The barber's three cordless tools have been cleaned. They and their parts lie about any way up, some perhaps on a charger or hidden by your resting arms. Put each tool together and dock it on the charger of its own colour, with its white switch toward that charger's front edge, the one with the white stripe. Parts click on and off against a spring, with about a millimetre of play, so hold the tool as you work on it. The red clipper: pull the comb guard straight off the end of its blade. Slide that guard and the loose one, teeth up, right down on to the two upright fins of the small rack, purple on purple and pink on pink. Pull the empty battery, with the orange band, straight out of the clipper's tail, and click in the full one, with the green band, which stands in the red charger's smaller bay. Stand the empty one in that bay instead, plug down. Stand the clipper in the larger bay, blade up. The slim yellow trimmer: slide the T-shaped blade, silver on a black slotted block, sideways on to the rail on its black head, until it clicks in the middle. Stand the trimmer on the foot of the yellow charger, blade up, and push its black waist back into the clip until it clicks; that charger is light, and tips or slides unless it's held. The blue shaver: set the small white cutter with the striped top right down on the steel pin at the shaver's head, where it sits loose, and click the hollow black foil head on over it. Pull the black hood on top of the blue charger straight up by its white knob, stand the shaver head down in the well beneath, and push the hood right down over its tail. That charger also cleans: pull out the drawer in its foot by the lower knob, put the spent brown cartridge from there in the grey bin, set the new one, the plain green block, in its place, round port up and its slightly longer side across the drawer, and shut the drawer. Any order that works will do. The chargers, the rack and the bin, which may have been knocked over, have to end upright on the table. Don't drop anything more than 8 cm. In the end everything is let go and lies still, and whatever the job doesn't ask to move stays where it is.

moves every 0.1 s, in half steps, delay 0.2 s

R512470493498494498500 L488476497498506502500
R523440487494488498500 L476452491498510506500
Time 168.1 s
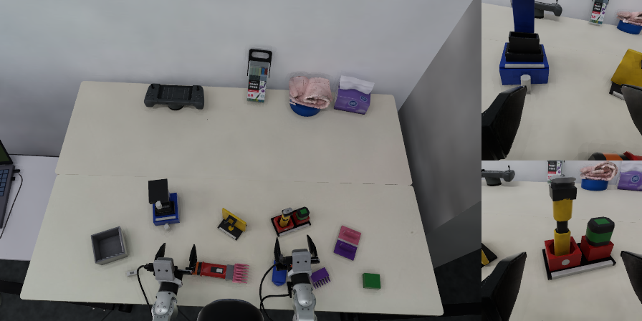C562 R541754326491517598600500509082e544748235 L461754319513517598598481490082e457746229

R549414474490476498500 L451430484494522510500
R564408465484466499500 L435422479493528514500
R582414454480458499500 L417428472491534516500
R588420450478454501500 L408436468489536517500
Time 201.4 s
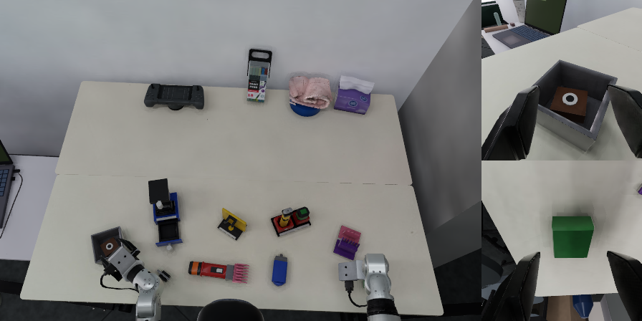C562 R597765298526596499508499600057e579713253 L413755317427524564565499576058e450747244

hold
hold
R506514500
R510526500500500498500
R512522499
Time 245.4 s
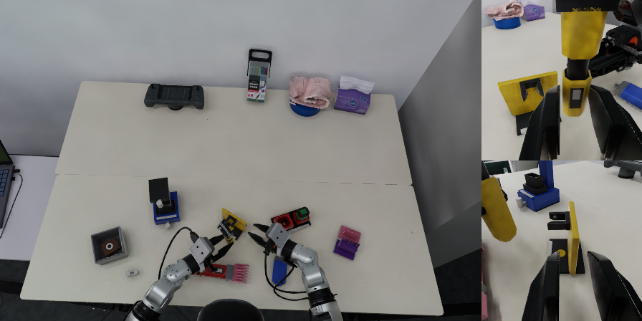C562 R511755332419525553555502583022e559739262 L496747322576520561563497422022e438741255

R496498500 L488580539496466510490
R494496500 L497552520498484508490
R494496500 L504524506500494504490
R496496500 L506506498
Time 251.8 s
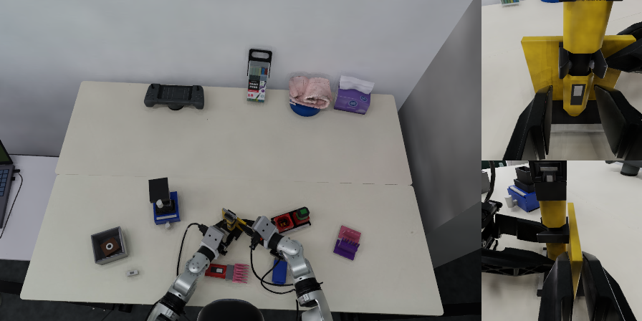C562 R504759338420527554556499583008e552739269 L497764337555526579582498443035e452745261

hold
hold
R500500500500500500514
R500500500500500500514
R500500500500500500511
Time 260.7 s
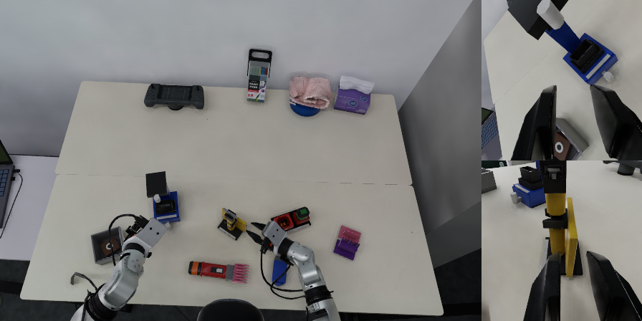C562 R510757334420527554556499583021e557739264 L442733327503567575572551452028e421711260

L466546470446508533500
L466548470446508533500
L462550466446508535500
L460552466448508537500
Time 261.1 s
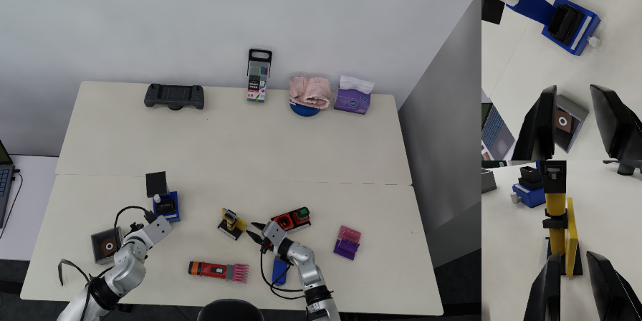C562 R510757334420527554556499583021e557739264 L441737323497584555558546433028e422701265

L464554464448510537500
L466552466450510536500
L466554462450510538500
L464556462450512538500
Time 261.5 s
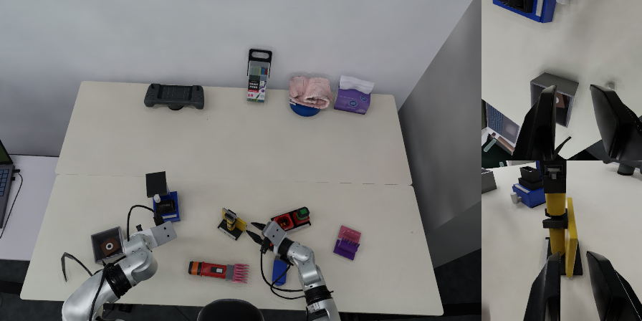C562 R510757334420527554556499583021e557739264 L438746317482595527542532415028e425697272

L462564456452512538500
L464566454454512536500
L468562458463510530500
L472560461469506526500
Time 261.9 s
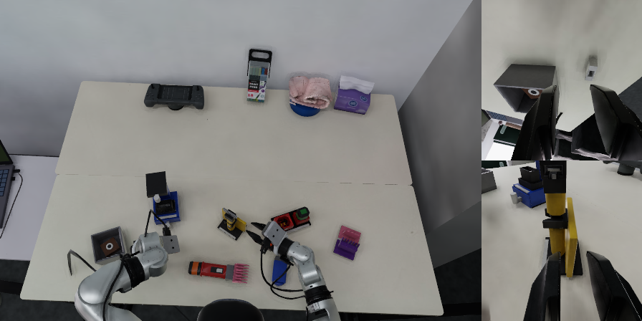C562 R510757334420527554556499583021e557739264 L434757309463593500528511405028e430698279

L479534479485502515500
L486512497496498508500
L488500505
L492500506
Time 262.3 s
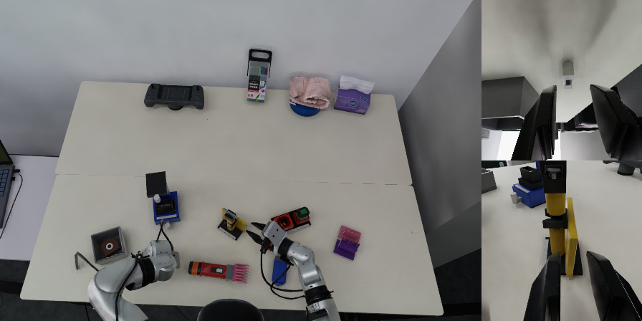C562 R510757334420527554556499583021e557739264 L432766302452587486522497402028e433702283

L492498506
L494498508
L496498506
L498498504
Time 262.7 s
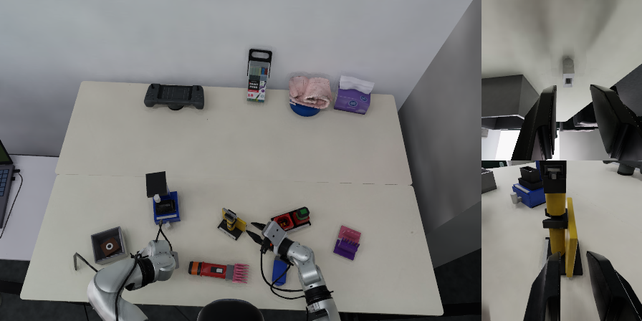C562 R510757334420527554556499583021e557739264 L431766302452586486523497403028e433703282

hold
hold
L492512500
L488522501500502500500
L488526499
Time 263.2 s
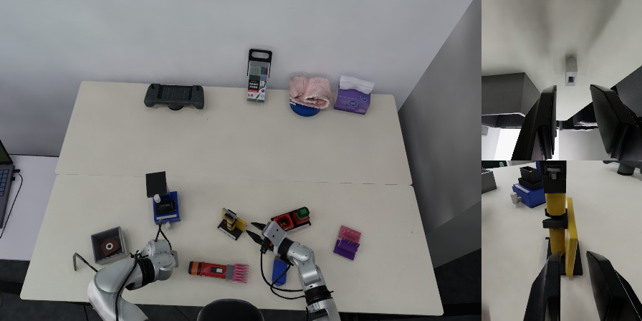C562 R510757334420527554556499583021e557739264 L430766303451586487523498403028e433703282

L494516502
L496514502
L496514500
L494516498
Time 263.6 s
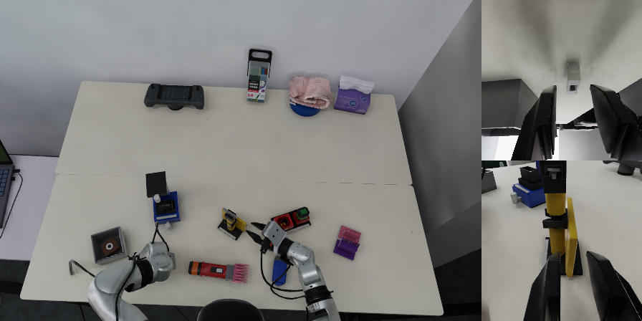C562 R510757334420527554556499583021e557739264 L428770302451586487523498403028e433705282

L496514498
L496514498
L498510498
L500506498
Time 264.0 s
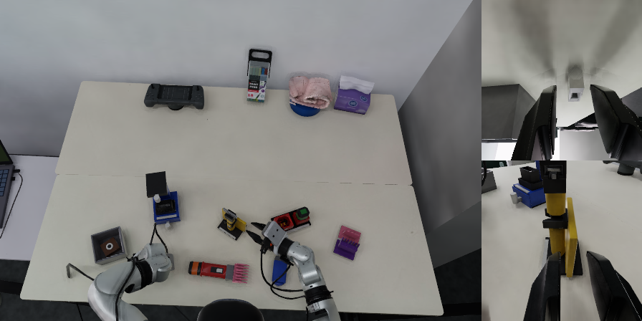C562 R510757334420527554556499583021e557739264 L427772302450586487522498403028e432706281

hold
L502502498498500498472
L502502498498500498472
L502502498498500500486
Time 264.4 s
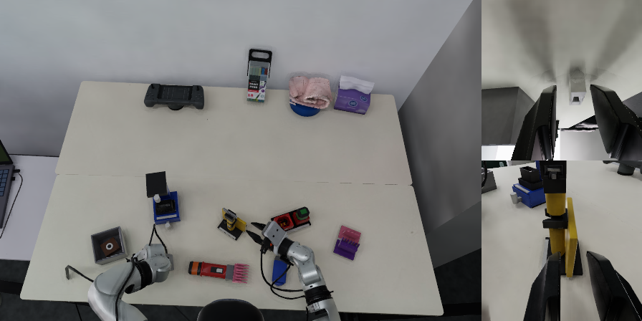C562 R510757334420527554556499583021e557739264 L426773302451586488522499402015e432707281

L502502498498500500491
L502502498498500500491
L502502498498502500491
hold
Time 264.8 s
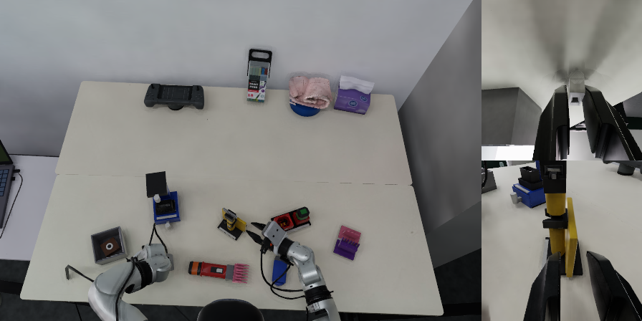C562 R510757334420527554556499583021e557739264 L426773303451586487522498403010e432707281

hold
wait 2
L500476500504498494491
L502454500508498490491
L510444500517492473491
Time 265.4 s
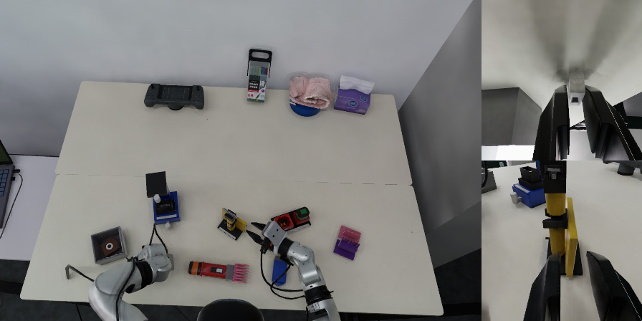C562 R510757334420527554556499583021e557739264 L426773302451586487522498402010e432706280

L518450501526488461491
L522462501532484450491
L528470505533486446491
L528474509535486446491
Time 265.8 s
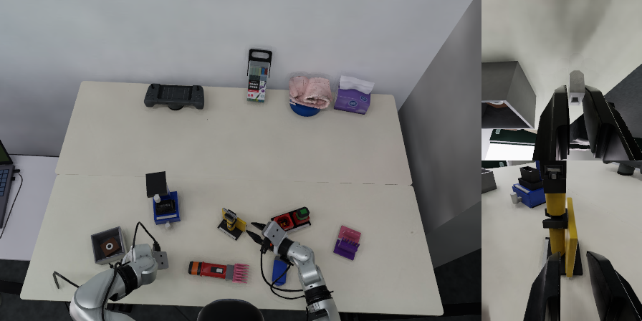C562 R510757334420527554556499583021e557739264 L426765300466594492529502404010e426699273

L531474513537488446491
L531480513535486446491
L531482513535486444491
L525486511535484444491
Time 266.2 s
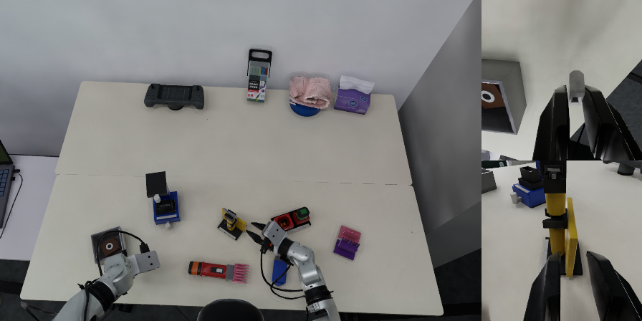C562 R510757334420527554556499583021e557739264 L429761299496600507541508409010e421693259

L520488509535482446491
L518494507535480446491
L514494505536480448491
L508498504534478448491
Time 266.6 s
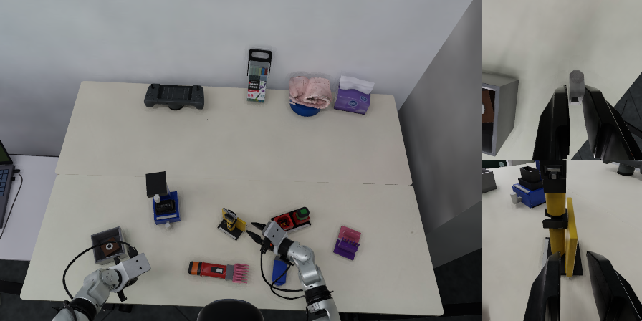C562 R510757334420527554556499583021e557739264 L433760299526593526553509415010e421689251

L506500504534478448491
L502508504534478450491
L498514502534476452491
L490526502528480463491
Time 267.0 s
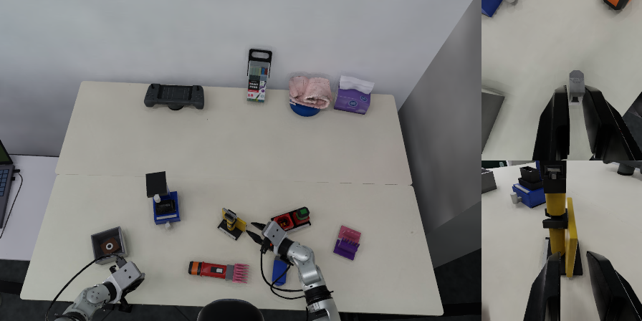C562 R510757334420527554556499583021e557739264 L437762298550573545564504423010e420693252

L482532505525482475491
L478532505516488491491
L476528505508492502491
L478516503502496506491
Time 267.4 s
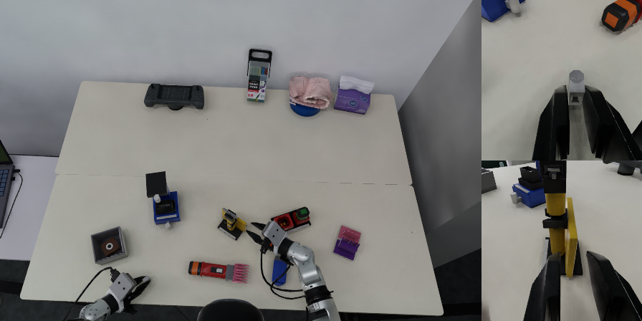C562 R510757334420527554556499583021e557739264 L439768298561552560571497430011e419706256

L482508499
L484502497
L488502497
L488502497
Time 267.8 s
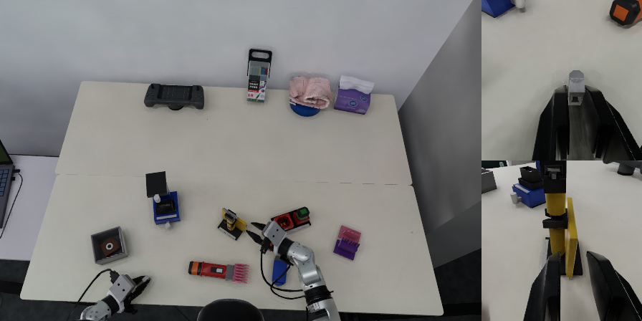C562 R510757334420527554556499583021e557739264 L438771298561550562572499431011e420711256

L488502497
L490502496
L492502498
L494502498
L496502498
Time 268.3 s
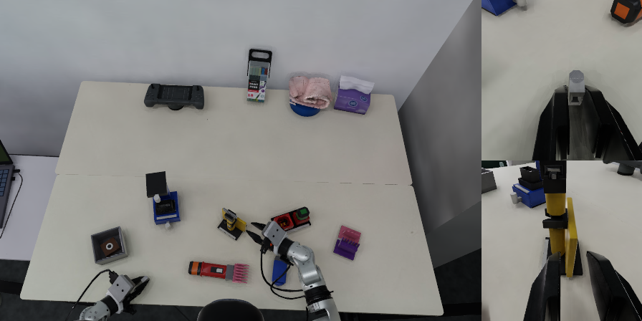C562 R510757334420527554556499583021e557739264 L437771298560550562572499431011e420711256

hold
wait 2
L500500498500500500516
L500500498500500500516
L500500500500500500512
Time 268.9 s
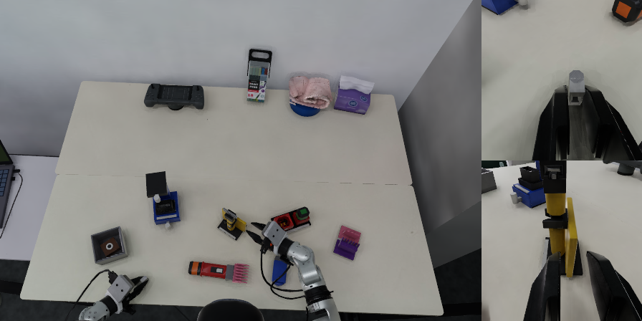C562 R510757334420527554556499583021e557739264 L436771298559551562573499431013e420711256

L502498504
L502498502
L502498502
L502498502
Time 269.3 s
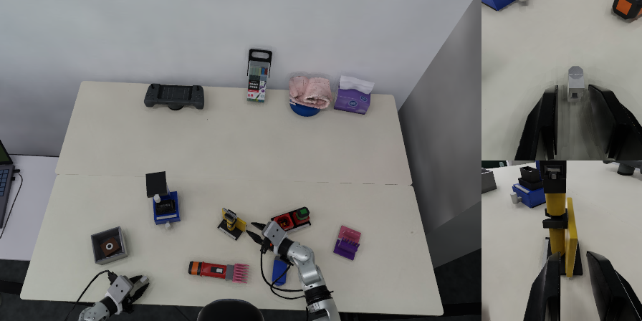C562 R510757334420527554556499583021e558739263 L436771298559552562573499432025e420710256

R517500481496510498500 L494488492
R532498462492520496500 L485480483
R541492440486534495500 L479478477
R541484434482544493500 L481480479
R535486428480550491508 L487488489
R531490430478552491508 L494494496
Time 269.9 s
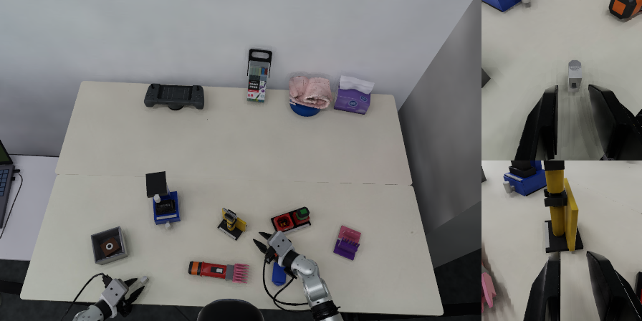C562 R517759326430534563568503573021e561740253 L433769295559552562573499431025e419709255

R527494433478552491516
R527502435475552489512
R525508435475552487517
R525514435473552487512
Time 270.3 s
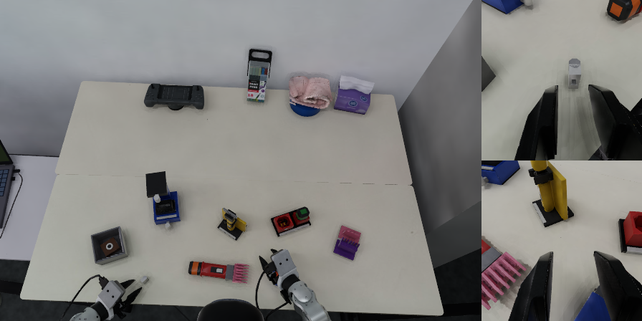C562 R523758314455547576588507547036e560742240 L432767294559551562573499431025e419708254

R523520441475546487509
R519522447475540487500
R520530451475540487500
R512530449476542491500
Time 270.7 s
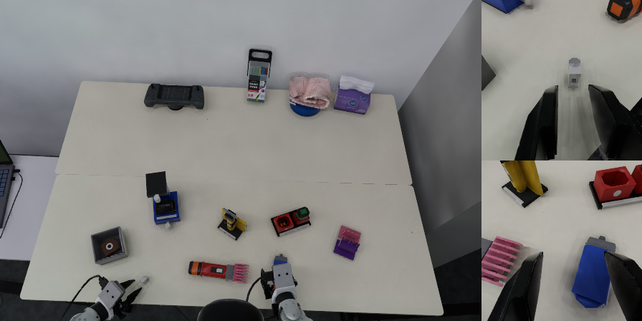C562 R528759305485560579599506515052e548747234 L432767294559551563573499432025e419708254

R510534461480538493500
R511532475484530493500e481500489
R510522490490516492500e504498496
R494516490492506500500
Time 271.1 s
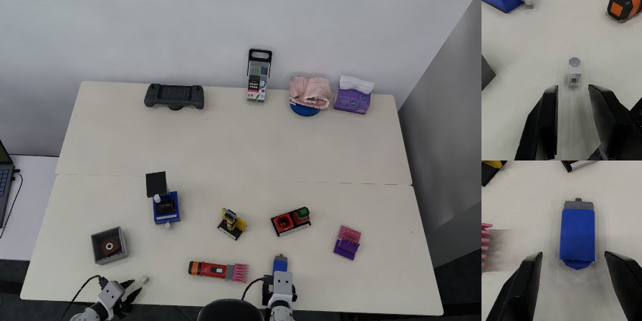C562 R532764298508570571599500488053e539748232 L432767294559551563573499432025e419708254

R486508493
R486506493
R488506493
R488506493
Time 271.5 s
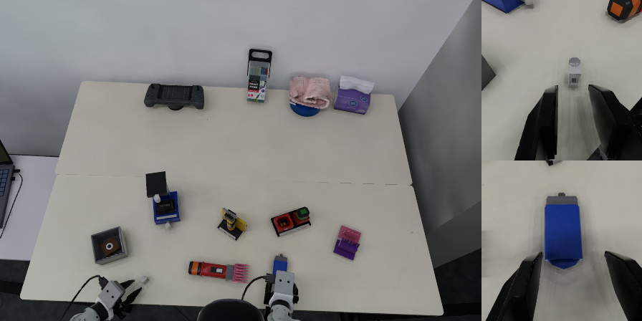C562 R534766298515571569598497482053e540748232 L432767294559551563573499432025e419708254

R490506494
R492504496
R496502498
hold
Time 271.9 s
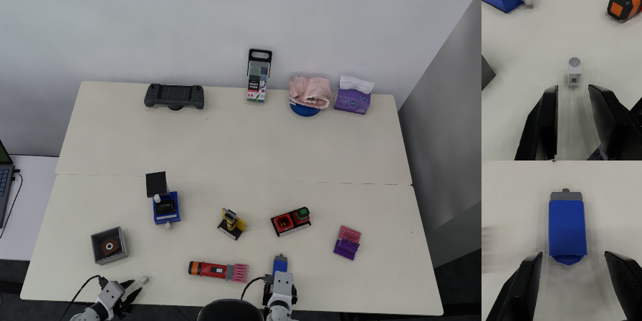C562 R533767297513572568599498483053e540748232 L432767294559551563573499432025e419708254

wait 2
R500510508502498502500
R499518516504498504500
R501520522
R503518522
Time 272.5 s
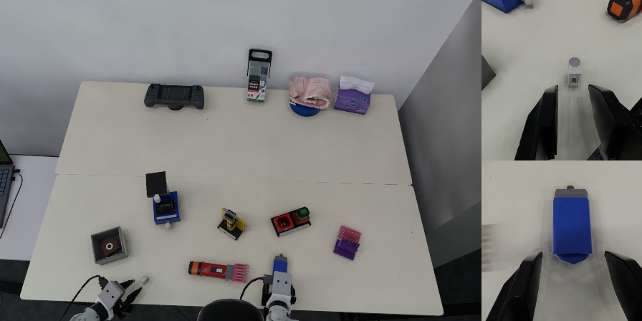C562 R532768297511572568599499484053e540748231 L432767294559551563573499432025e419708254

R507514522
R507508516
R507506514
R507506516e516498509
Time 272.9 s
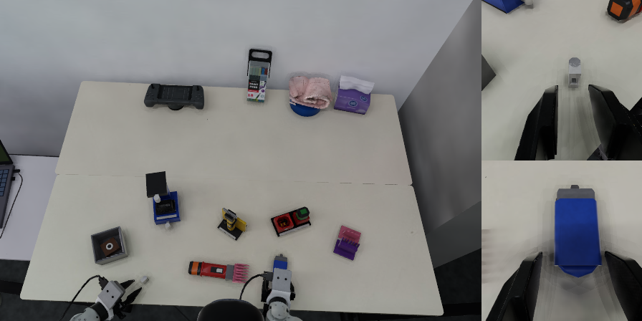C562 R532772301510572569599501485053e544747232 L432767294559551563573499432025e419708254

R507508518e517498511
R503508516
R500504510
R500498508
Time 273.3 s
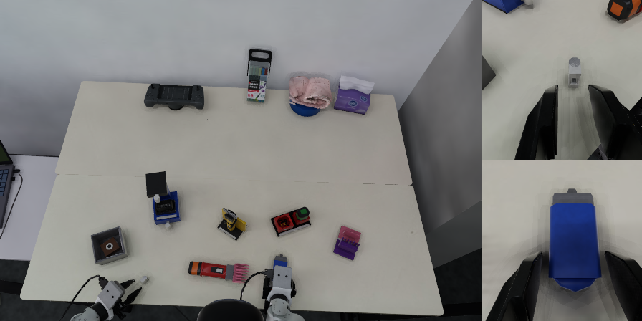C562 R533773302511572569599500484053e545747234 L432767294559551563573499432025e419708254

R502498504502500498460
R502498504502500498460
R502498504502500498461
R502498502502500498461
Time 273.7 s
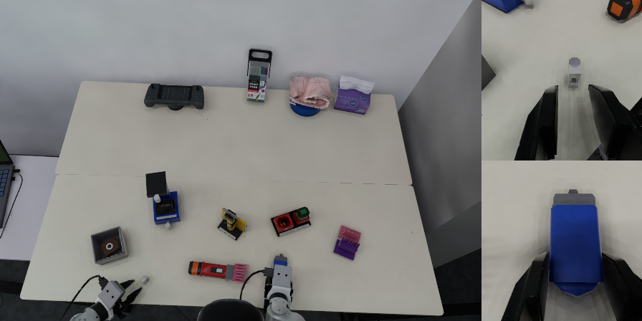C562 R533773303511572569599501484040e545747234 L432767294559551563573499432025e419708254

R502498502502500498461
R502498502
R504498502
R504498502
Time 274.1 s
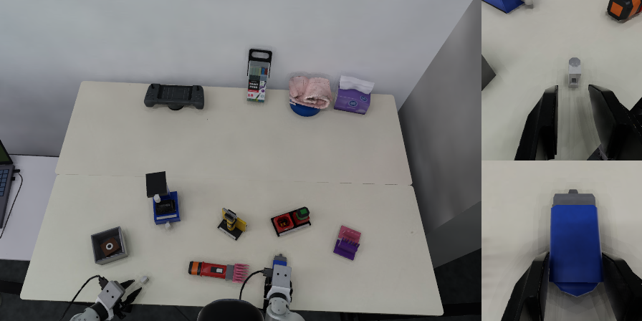C562 R533773303511571569599500484040e545747234 L432767294559551563573499432025e419708254

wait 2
R500484500 L487484511492496498500
R500468500 L471470519484492497500
R500472500 L478470537470488495500
R498486498 L498480546460488494500
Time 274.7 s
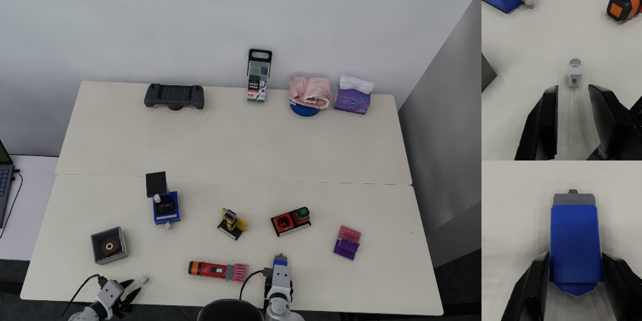C562 R533772303512571569599499484040e545747234 L431766295559552562573498432025e419706254

R498496498 L522492545454494496500
R498498498 L536500536452500500500
L546504530452504506500
R496498500 L547502526453506512500
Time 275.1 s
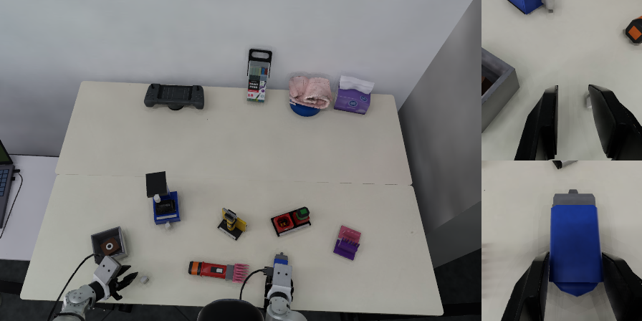C562 R533770303512571570599499484040e544748236 L431761304557563553577483438025e419698255

L549498520453510520500
Re512498503 L549496514453514524500
Re512498505 L538492506456516532500
L530490501458518538500
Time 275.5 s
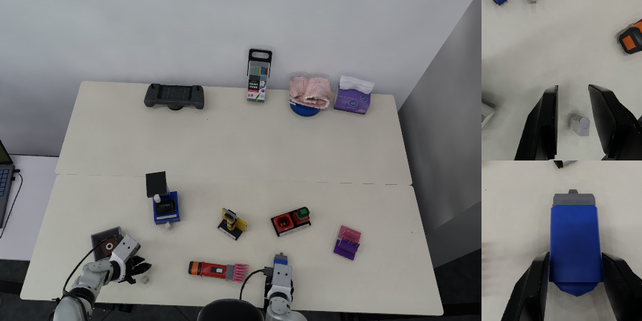C562 R533770303511571570599499484040e544748236 L440762309554579530575471441025e421696260

R496502500 L510484496464518548500
L500482492468518550500
L483484487473518553500
L475486483475516555500
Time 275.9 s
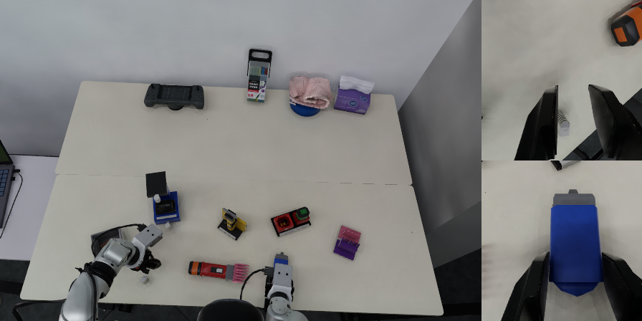C562 R533769303511571570599500484040e545748236 L446761308536593502575473439025e424697270

L465494476481516559500
L459500472485514559500
L460512470490512551500
L471520475496510540500
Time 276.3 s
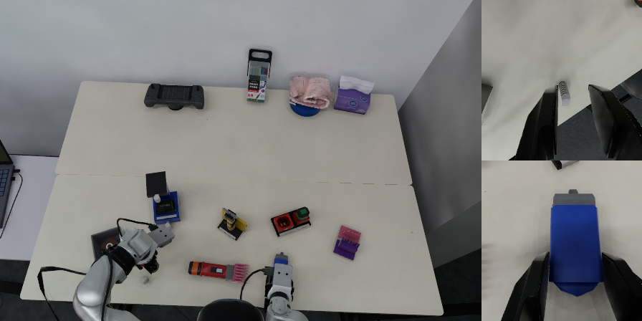C562 R533769303511571570599500484040e545748236 L442760304504599484574486435025e429697278

Re510498504 L485512487499506522500
Re510498504 L500498504504504508500
L503490516506504502500
L507492514506502500500
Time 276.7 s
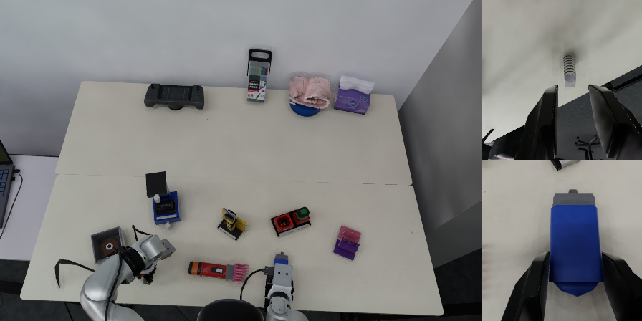C562 R533769303512571570599499484040e546748236 L437764298482596478573498432025e431700280

L505492514
L507492514506502500500e504488504
L504494510
hold
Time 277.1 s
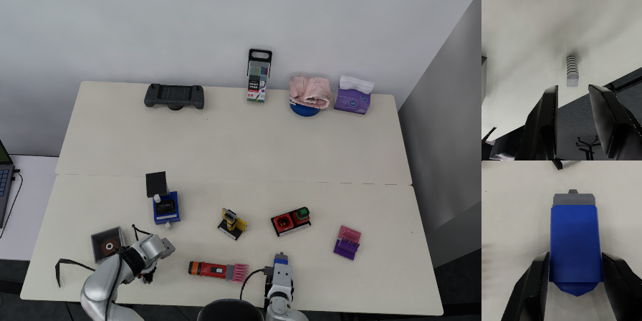C562 R533769303511571570599500484040e547747236 L437764299482596479573499432025e431700280

hold
hold
hold
L496510494498498498500
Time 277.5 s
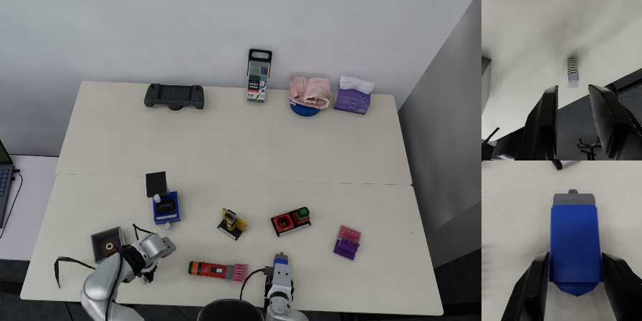C562 R533769303511571570599500484040e547747236 L438763299482596480573500431025e431699280

L493520488496494496500
L493520488496494498500
L494518494
L498518498
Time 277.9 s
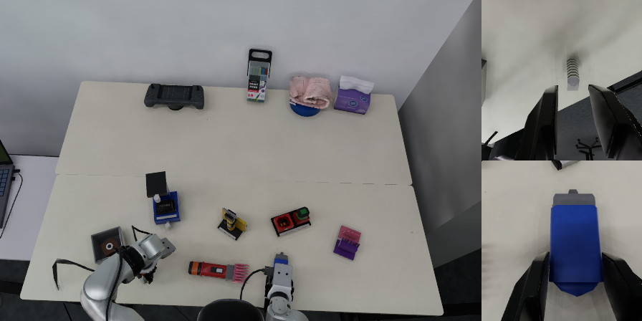C562 R533769303511571570599500484040e547747236 L437765298483596479574498432025e431700280

L500520500
L500514500e504492506
L500512502e506490506
L500514498
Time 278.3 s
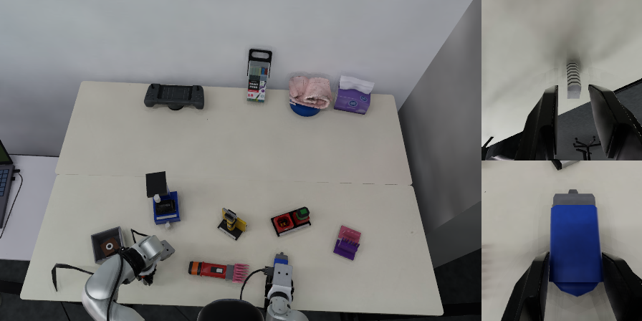C562 R533769303511571570599500484040e547747236 L437768298483596478574498433025e431701280

L498520494
L498514498
L498508498
L498504498
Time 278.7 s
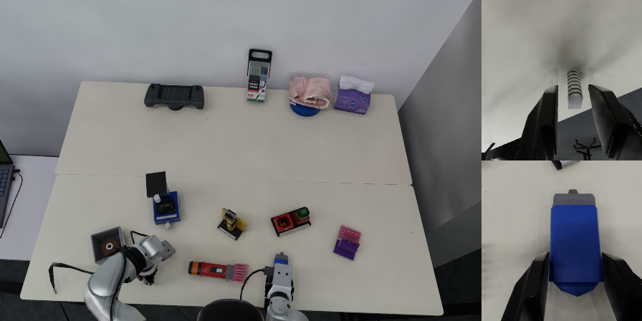C562 R533769303511571570599500484040e547747236 L437771298484596478574498433025e432701281

L498502496500500500475
L498502498500500500475
L498502498500500500489
L500502498500500500490
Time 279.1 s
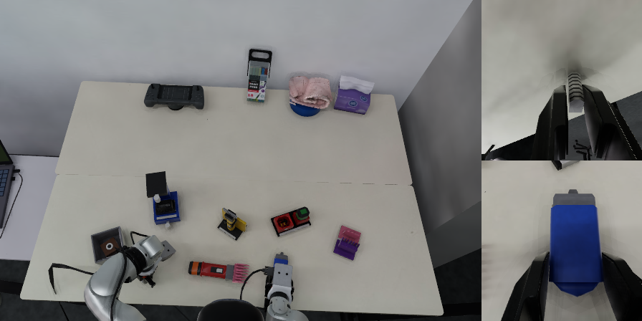C562 R533769303511571570599500484040e547747236 L437771298483596479574498433011e432701281

L500502496498500500490
L500502498498500500491
hold
hold
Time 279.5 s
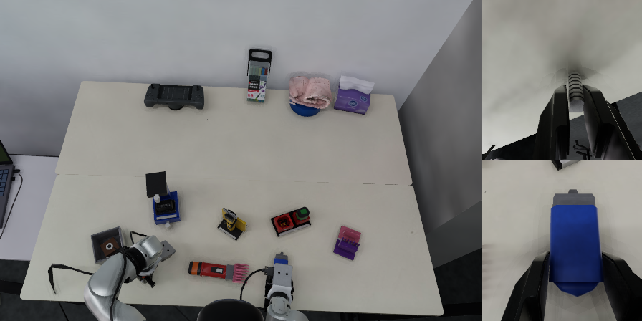C562 R533769303511571570599500484040e547747236 L437771298483596479574498433011e432701281

hold
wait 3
R494474504514496497490 L500484500
R490448510530492495490 L500468502500500500490
R485432517548488492490 L511452517505504486490
